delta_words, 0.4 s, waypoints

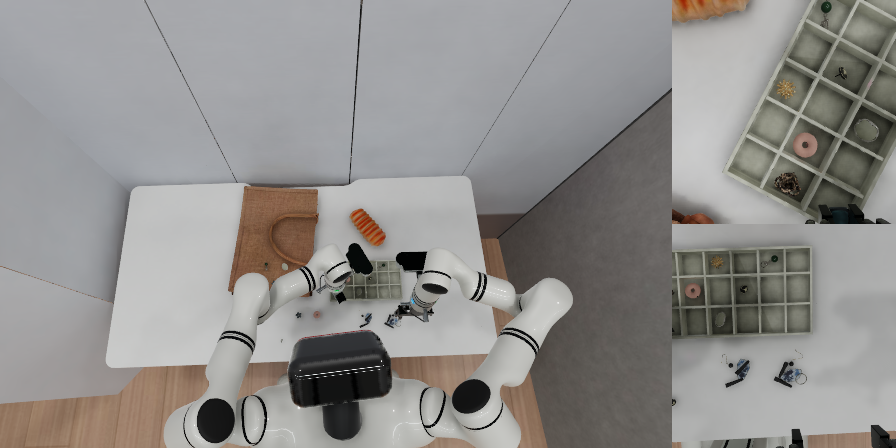R 208 1122 153, 1 99 -11, 100 0 4, 59. L -1 1258 241, 0 100 0, 50 0 -87, 17. Camera 1303, 0 94 35, 100 0 0

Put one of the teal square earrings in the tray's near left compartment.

R tipaway 0 L right 4 down 4 near 1 open 15
